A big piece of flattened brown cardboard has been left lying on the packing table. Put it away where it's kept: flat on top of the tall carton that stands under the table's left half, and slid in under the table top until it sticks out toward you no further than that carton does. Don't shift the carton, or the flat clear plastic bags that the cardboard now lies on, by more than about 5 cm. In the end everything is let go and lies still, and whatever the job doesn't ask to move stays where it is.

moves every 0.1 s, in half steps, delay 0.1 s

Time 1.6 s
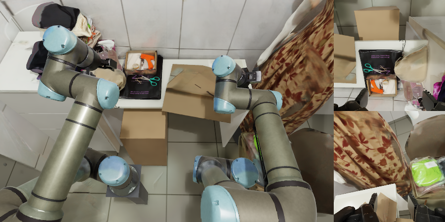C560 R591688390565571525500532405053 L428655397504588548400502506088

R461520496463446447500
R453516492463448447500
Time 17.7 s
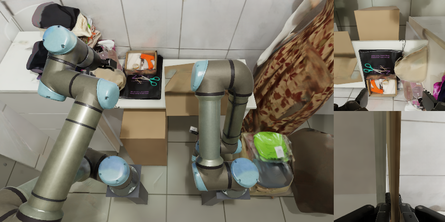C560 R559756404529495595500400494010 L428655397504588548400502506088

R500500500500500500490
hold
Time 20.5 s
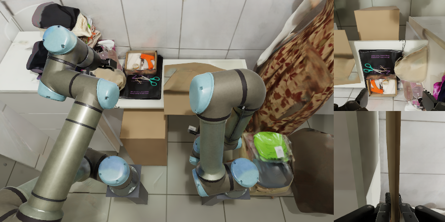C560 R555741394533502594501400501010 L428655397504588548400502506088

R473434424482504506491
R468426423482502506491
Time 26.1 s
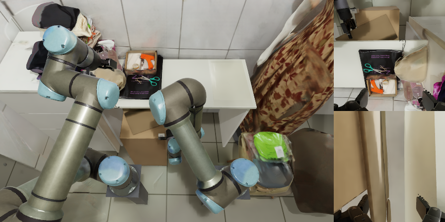C560 R497782413491503600501400503078 L428655397504588548400502506088

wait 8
R502498484
R505498467
R514498438
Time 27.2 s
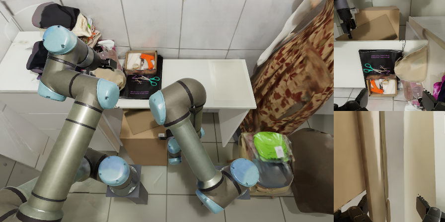C560 R498781411491503600501400503078 L428655397504588548400502506088

R525500421
R536504412
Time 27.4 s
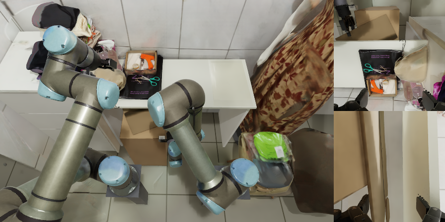C560 R499781406491502600502400502078 L428655397504588548400502506088

R542504418
R538504438
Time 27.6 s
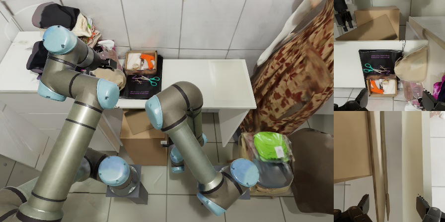C560 R503781397491502600502400502078 L428655397504588548400502506088

R532504453
R516504476
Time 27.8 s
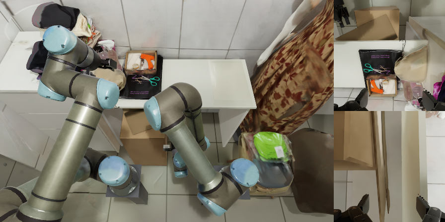C560 R506781393491502600502400502078 L428655397504588548400502506088

R507504487
R502502496
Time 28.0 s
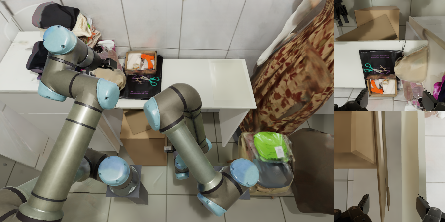C560 R507781392491502600502400502078 L428655397504588548400502506088

hold
hold
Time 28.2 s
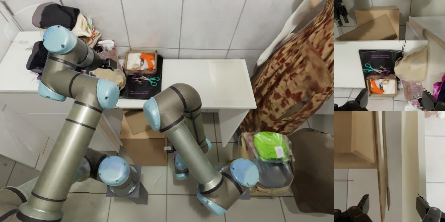C560 R507781392491502600502400503078 L428655397504588548400502506088

hold
hold
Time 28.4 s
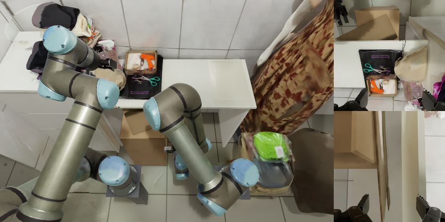C560 R507781391491502600502400503078 L428655397504588548400502506088

hold
hold
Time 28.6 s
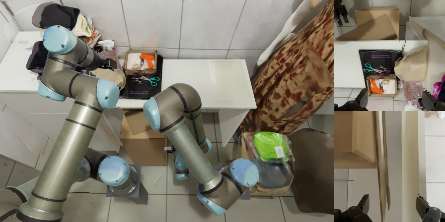C560 R507781391491503600501400503078 L428655397504588548400502506088

hold
hold
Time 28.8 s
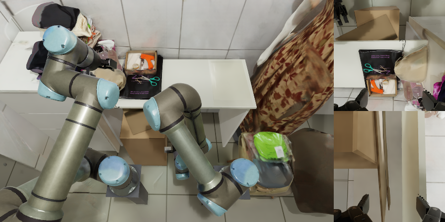C560 R507781391491503600501400503078 L428655397504588548400502506088

hold
hold
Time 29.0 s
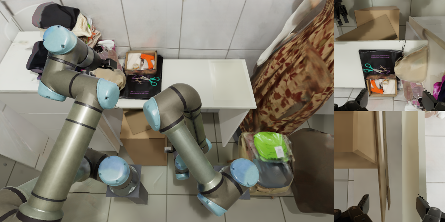C560 R507781391491503600501400503078 L428655397504588548400502506088

hold
hold
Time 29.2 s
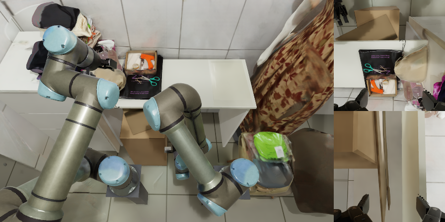C560 R507781391491503600501400503078 L428655397504588548400502506088

done
